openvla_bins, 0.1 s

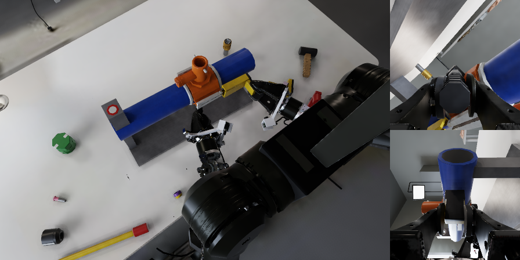R 167 -124 801, -87 -46 17, -1 37 93, 30. L 13 -41 836, -23 -83 52, -71 -23 -67, 23. Camera 852, 0 -37 -93

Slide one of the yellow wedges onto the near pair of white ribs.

127 128 128 128 129 128 48 128 128 128 128 128 128 29
